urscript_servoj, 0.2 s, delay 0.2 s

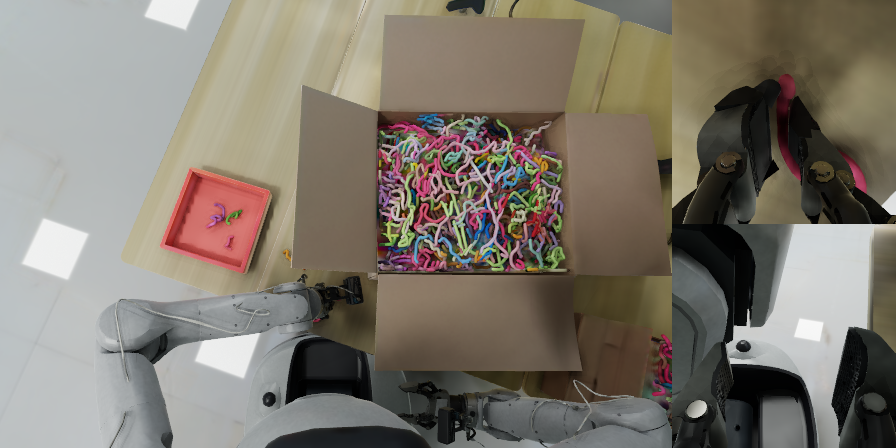R joints -37 -19 -49 -98 -74 9 -63, 38 -165 91, 7 99 -9, 100 -7 0, 61. L joints 25 -62 15 -99 36 2 -46, 278 11 6, 7 -33 -94, -98 -19 0, 4. Camera 295 6 1123, 17 -1 -99, 1 -100 1
servoj([-0.6389, -0.3272, -0.8583, -1.7047, -1.2829, 0.1576, -1.1050]) # right
rq_move(127) # right
servoj([0.4311, -1.0788, 0.2562, -1.7323, 0.6357, 0.0389, -0.8013]) # left
rq_move(246) # left

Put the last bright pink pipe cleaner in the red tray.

rq_move(123) # right
servoj([0.3307, -0.8821, 0.2226, -2.0051, 0.5803, 0.0481, -0.8987]) # left
rq_move(255) # left
